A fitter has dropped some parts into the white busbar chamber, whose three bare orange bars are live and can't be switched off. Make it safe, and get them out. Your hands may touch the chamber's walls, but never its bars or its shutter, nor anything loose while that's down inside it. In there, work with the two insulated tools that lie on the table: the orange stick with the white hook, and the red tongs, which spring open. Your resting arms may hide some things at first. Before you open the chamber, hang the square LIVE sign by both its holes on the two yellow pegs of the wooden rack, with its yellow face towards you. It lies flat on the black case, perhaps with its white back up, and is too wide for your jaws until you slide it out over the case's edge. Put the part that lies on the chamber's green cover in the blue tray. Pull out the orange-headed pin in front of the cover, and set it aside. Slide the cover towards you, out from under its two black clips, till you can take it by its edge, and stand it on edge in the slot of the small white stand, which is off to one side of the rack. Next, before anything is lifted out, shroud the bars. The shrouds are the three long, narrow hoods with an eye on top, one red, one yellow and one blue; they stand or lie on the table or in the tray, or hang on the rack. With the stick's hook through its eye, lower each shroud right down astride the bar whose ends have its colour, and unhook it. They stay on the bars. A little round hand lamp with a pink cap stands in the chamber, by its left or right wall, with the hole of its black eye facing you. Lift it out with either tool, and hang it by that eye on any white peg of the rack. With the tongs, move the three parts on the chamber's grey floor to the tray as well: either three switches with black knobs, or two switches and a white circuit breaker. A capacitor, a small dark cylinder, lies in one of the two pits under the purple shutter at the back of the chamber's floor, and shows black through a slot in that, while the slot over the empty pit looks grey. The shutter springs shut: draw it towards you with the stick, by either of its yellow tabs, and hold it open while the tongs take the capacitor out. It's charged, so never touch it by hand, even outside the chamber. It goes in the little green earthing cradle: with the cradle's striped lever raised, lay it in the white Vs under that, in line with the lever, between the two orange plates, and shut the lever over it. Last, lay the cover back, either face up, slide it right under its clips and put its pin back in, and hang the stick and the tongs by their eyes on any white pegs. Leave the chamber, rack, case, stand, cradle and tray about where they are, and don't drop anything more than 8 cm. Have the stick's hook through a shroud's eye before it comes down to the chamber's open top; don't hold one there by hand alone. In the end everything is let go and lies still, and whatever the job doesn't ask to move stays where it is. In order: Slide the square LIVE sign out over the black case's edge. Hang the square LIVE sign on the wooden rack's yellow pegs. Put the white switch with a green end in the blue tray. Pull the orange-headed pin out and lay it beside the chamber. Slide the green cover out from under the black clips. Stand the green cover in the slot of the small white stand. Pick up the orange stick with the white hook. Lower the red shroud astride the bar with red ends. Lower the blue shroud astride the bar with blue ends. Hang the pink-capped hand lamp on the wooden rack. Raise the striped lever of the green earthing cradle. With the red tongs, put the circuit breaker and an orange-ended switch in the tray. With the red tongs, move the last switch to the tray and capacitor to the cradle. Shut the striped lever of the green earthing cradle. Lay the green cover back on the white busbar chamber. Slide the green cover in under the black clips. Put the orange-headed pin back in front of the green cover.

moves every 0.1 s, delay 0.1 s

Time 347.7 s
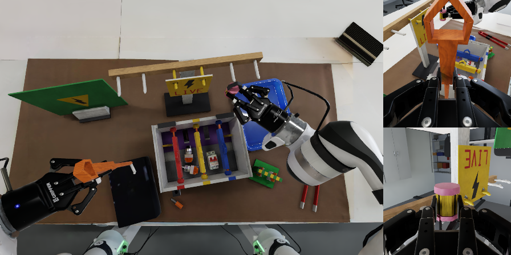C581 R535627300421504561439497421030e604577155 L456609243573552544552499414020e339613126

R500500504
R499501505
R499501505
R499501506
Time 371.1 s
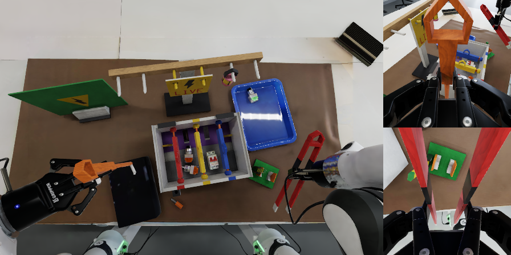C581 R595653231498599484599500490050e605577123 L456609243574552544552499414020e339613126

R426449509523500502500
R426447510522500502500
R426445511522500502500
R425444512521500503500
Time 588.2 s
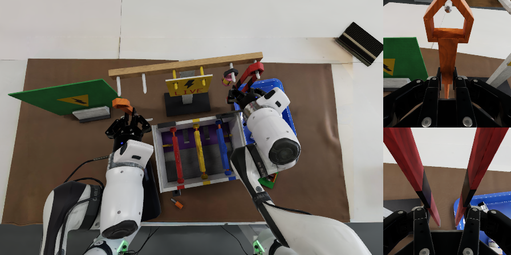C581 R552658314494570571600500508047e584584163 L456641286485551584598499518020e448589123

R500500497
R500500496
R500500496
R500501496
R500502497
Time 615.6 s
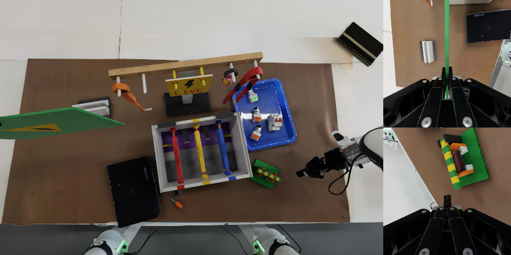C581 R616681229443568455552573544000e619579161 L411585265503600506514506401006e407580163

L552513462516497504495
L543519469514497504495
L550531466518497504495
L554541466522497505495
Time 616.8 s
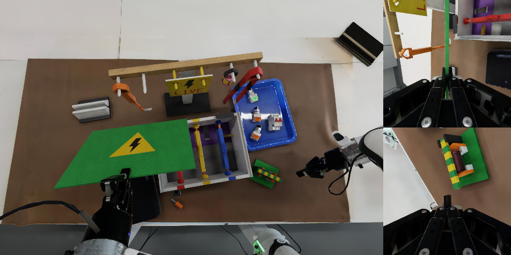C581 R616681229443568455552573544000e619579161 L471617238491571570509570430006e410588095

L560536476532496505495
L560534478533496505495
L561532478533496505495
L563530479534496504495
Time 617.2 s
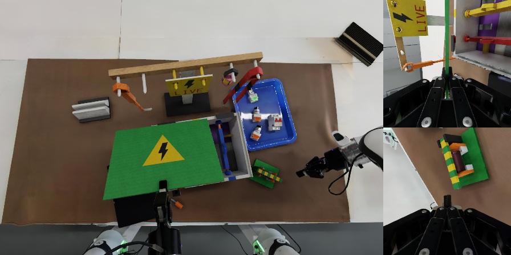C581 R616681229443568455552573544000e619579161 L489630230488551585506586449006e419596085

L564529479534497504495
L566526479535497505495
L569524478535498505495
L561522483531499504495
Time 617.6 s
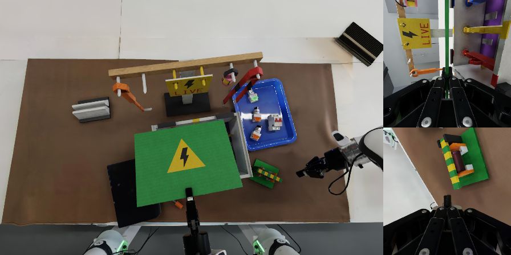C581 R616681229443568455552573544000e619579161 L507646223485526595502597474006e436613076

L551523487526499502495
L535522492518499501495
L524521496511499499495
L518518497506500497495
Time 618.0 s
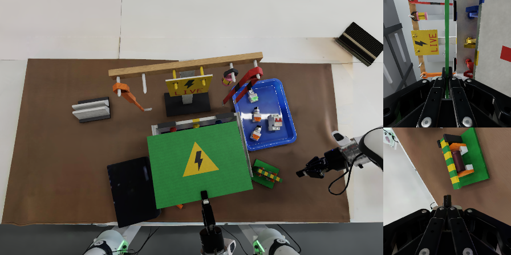C581 R616681229443568455552573544000e619579161 L518657219483503599496600497006e447634071

L515517497503500496495
L515514497502500496495
L515513497502500496495
L515509497502500496495
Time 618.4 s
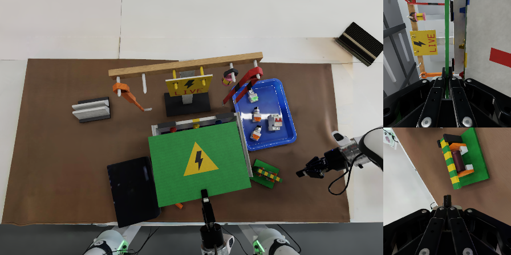C581 R616681229443568455552573544000e619579161 L518661220483502599496600498006e449637071

L515506497502500496495
L515503496503500496495
L516502496503500495495
L516502496503501495495
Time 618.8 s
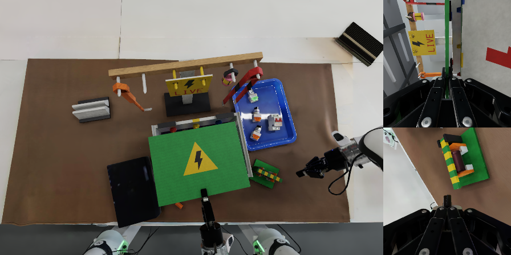C581 R616681229443568455552573544000e619579161 L518662219483502598496600498006e449638071

L514502497502501497495
L509500499
L504499500
L501498500
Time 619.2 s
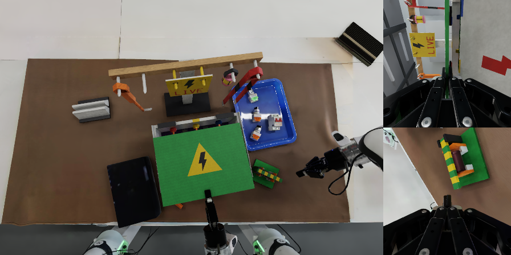C581 R616681229443568455552573544000e619579161 L522663219484500599499600499006e450639071

hold
hold
hold
hold
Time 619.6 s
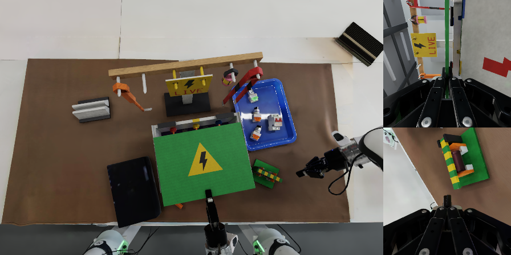C581 R616681229443568455552573544000e619579161 L522663219483500599499600500006e451640071

L499502499
L499503500499501499495
L499505500
L499506500499502499495
L499506500
L499506500
L499505501
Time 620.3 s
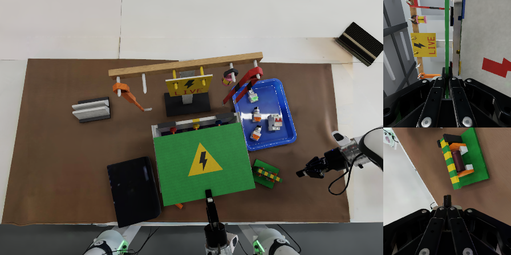C581 R616681229443568455552573544000e619579161 L522663219484500599500600500006e451640071

L499505501
L498504501
L498503500
L498501499
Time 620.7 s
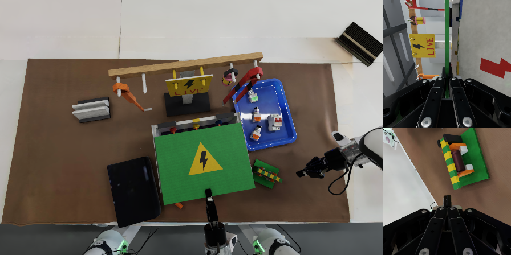C581 R616681229443568455552573544000e619579161 L522664219485501599500600499006e451641071

hold
hold
hold
hold
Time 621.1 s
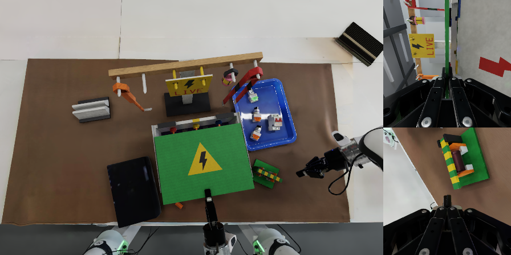C581 R616681229443568455552573544000e619579161 L521664219485501599500600499006e450641071

hold
L500500501
L500502501
L500503501
L500504501
L501505501
L501506501
L501506501
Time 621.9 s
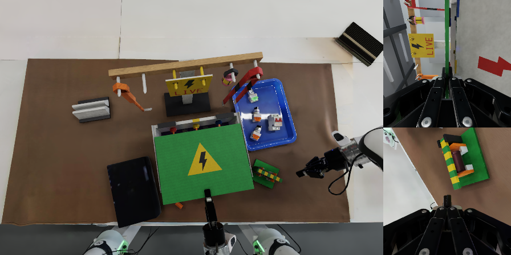C581 R616681229443568455552573544000e619579161 L521665219485501599500600499006e450641071

L501506501
L501506502
L501506502
L501506502
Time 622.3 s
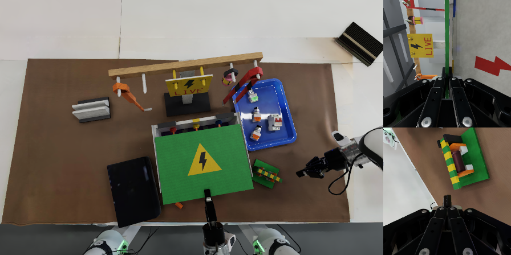C581 R616681229443568455552573544000e619579161 L521666219485501599500600499006e450641071

L501506502
L501506502
L501505502
L501505502
L501505502
L501504502
L502503502
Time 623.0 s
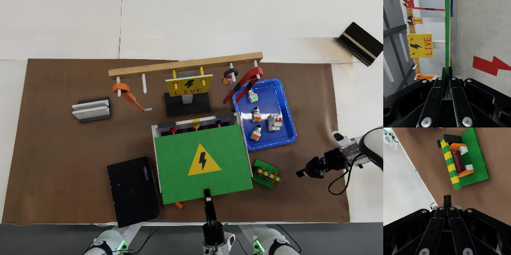C581 R616681229443568455552573544000e619579161 L521667219485500599500600500006e450642071

L502502502
L502501502
L502500501
L502500501
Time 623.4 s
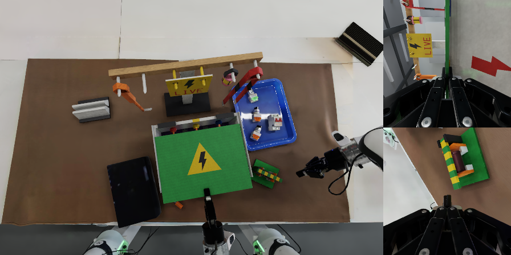C581 R616681229443568455552573544000e619579161 L521668219485500599500600500006e451642071

hold
hold
hold
hold
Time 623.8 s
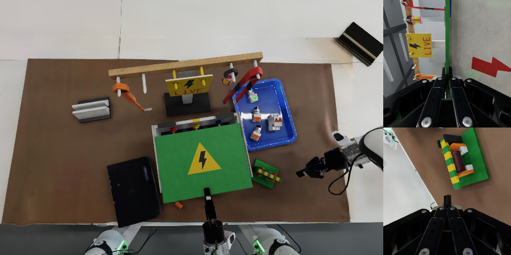C581 R616681229443568455552573544000e619579161 L521668219485500599500600500006e451642071

hold
L501500499500501501525
L501500499500501501525
L501500499500501501524
L500499499500500501511
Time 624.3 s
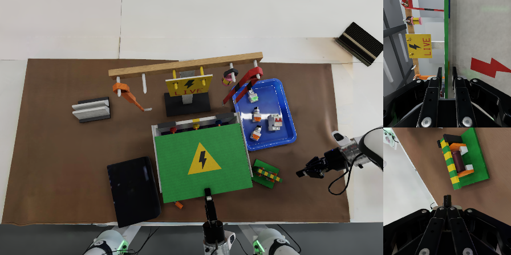C581 R616681229443568455552573544000e619579161 L522668219486501599500600499025e451642071

L499498499
L499498499
L499498500
L499498500
L499498500
L499498500
L499498500
L499498500
L499498500
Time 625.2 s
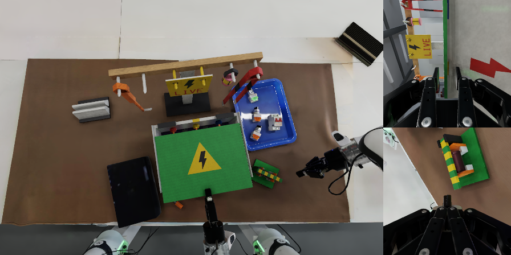C581 R616681229443568455552573544000e619579161 L522669219486501599499600499030e451642071

L499498500
hold
hold
hold
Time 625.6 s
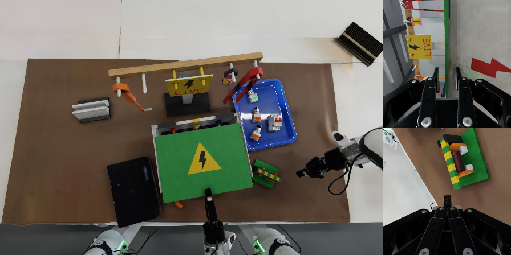C581 R616681229443568455552573544000e619579161 L522668219485501599499600499030e451642071

hold
L500500491
L502500482
L503500473
L505501468498500499500
L504503473491500498500
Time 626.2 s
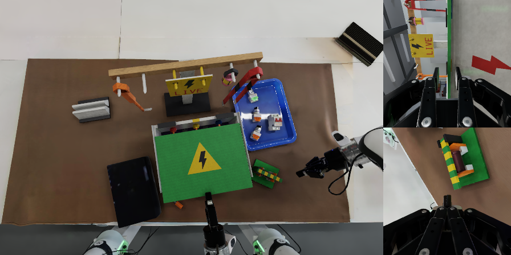C581 R616681229443568455552573544000e619579161 L522667215485499599499600501030e449642070

L503506482484499497500
L501507490476498496500
L500509494470498495500
L500511495467498495500
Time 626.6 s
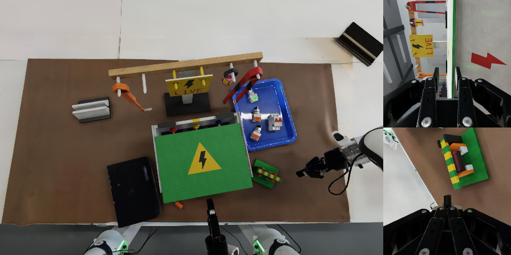C581 R616681229443568455552573544000e619579161 L523665209486506599500600494030e444637069

L500514494467498495500
L500517493470498496500
L501517492474499496500
L501516492479499497500
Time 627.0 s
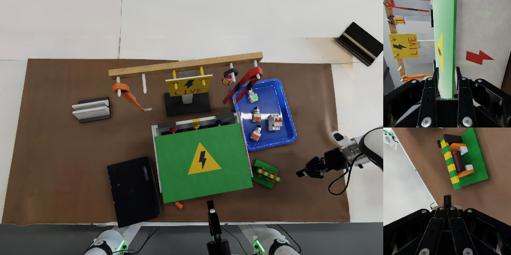C581 R616681229443568455552573544000e619579161 L523664209485529594504596471030e442620075

L501514492483499497500
L501512492488499498500
L501511493491499499500
L500510494494500499500
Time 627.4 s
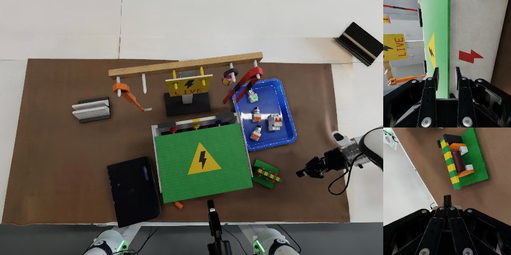C581 R616681229443568455552573544000e619579161 L524665208485541590506591460030e440611079

L500509495494500499500
L500509495495500499470
L499508496495500499470
L499507497496499500472
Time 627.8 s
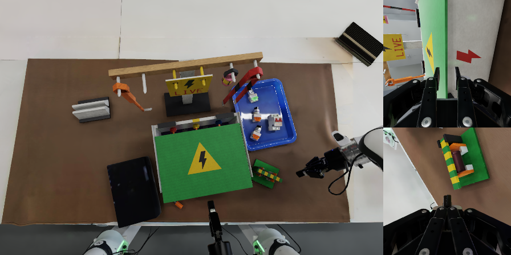C581 R616681229443568455552573544000e619579161 L524666207486543589507590457011e440610080

L499505499497500500490
L500503500
hold
hold
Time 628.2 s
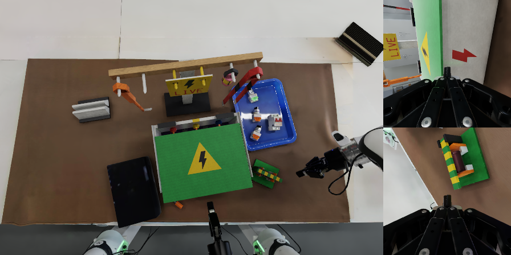C581 R616681229443568455552573544000e619579161 L524668207485546587507589454000e440608082

hold
L500498501
L500498501
L500498501
L500499504
L499500508
L498501512
L498502516
L498502519
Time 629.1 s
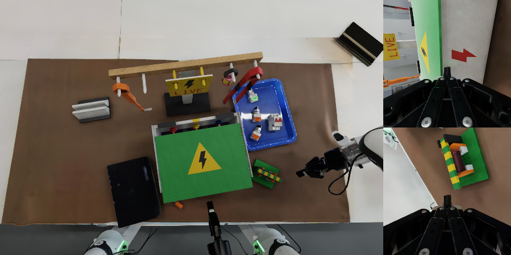C581 R616681229443568455552573544000e619579161 L523668207485547587507588454000e440608082

L498501520
L498501520
L498500519
L498500519
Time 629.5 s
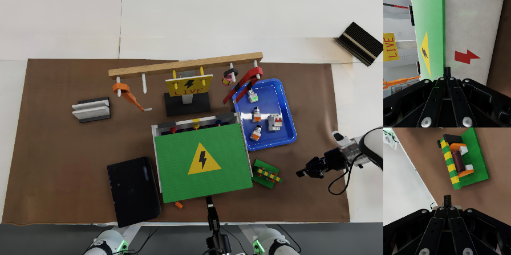C581 R616681229443568455552573544000e619579161 L523669212485547587508588454000e442608084

L498500519
L498500519
L498500519
L498500518
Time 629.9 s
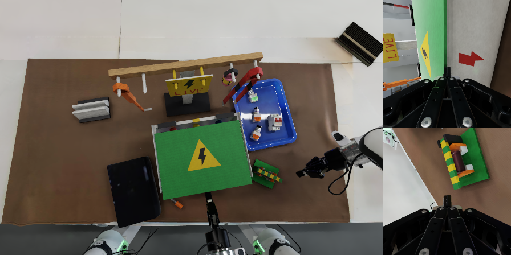C581 R616681229443568455552573544000e619579161 L522668216485547587508588454000e444608085

L498500517
L498501516
L498501516
L498501516
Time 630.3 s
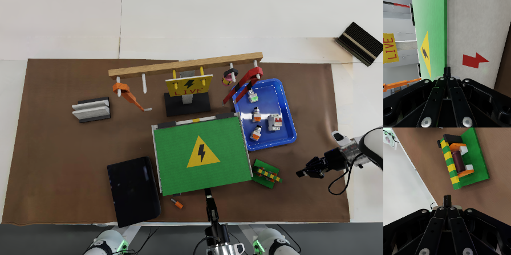C581 R616681229443568455552573544000e619579161 L522668219485547587508588454000e446608086

L498500516
L499500513
L499500510
L500501507
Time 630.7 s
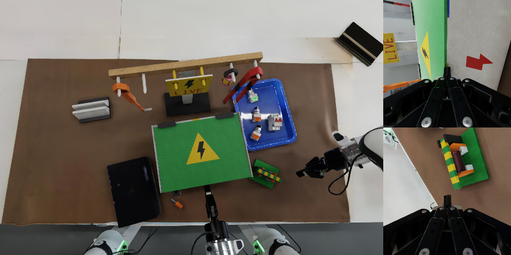C581 R616681229443568455552573544000e619579161 L521668222485547587508588454000e447608087

L500501506
L500501506
L500500506
L500500506
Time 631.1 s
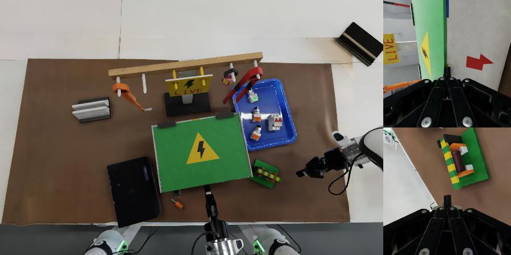C581 R616681229443568455552573544000e619579161 L521668222485547587507588454000e447608087

L499500505
L499501505
L499501504
L500498494
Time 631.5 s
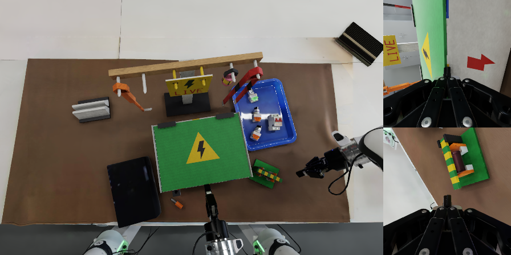C581 R616681229443568455552573544000e619579161 L521668222486546588506589455000e447608087

L502495484
L495504471495501502540
L488513458490504505540
L474528454482507509540
L464542455475510512529
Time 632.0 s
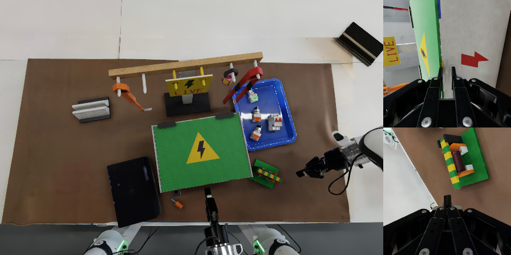C581 R616681229443568455552573544000e619579161 L520670215487548587500588452030e441605086

L458552459469511514515
L457558461466511514500
L461558463464512514500
L466556463464512514500
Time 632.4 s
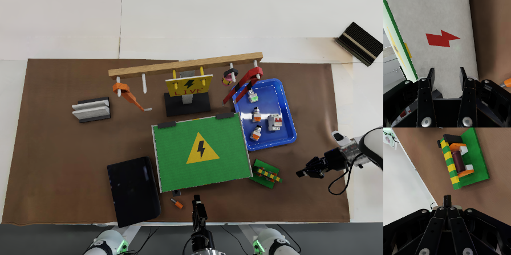C581 R616681229443568455552573544000e619579161 L508682207487565575482573434045e430595092

L471551465464513515500
L475547466465512515500
L479540468465512515500
L482535469466512515500
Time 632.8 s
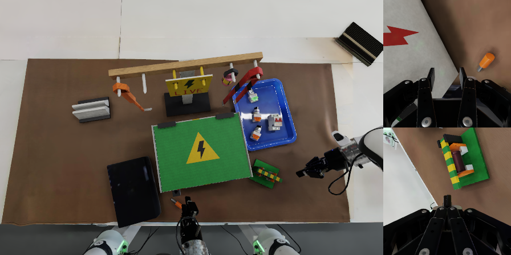C581 R616681229443568455552573544000e619579161 L500694201484582555463547420045e423584106

L486529471468511515500
L490524472470510514500
L495518475474508511500
L498514477477507509500
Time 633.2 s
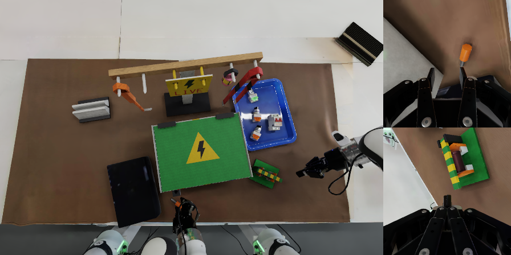C581 R616681229443568455552573544000e619579161 L494701197477590536449520416045e422580120

L499511479481505507500
L500508479484504506500
L501506480486502504500
L501505482488502504500
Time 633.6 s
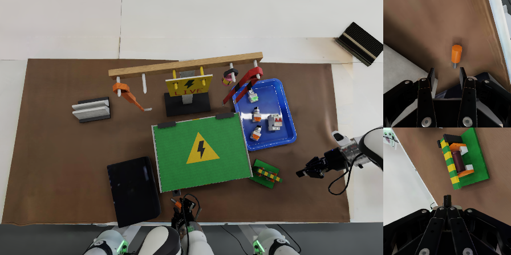C581 R616681229443568455552573544000e619579161 L493703196473593527444508417045e423578127

L502503483490501503500
L502502484491500502500
L502501485492500501500
L502501486493500501500
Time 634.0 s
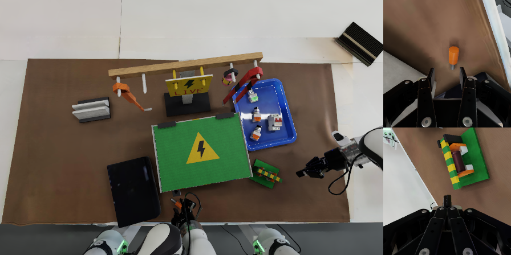C581 R616681229443568455552573544000e619579161 L493704195473593525443505418045e423578129

L502501486493500501500
L502501488495500501500
L502501492496500501500
L501501495
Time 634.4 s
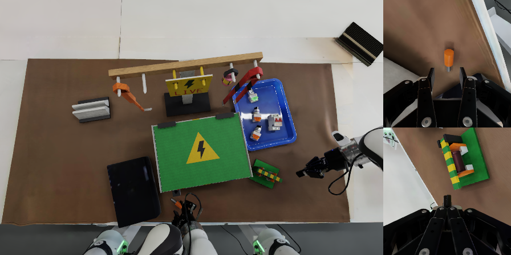C581 R616681229443568455552573544000e619579161 L493704192472594521443501418045e423578130

L500501498
hold
hold
hold
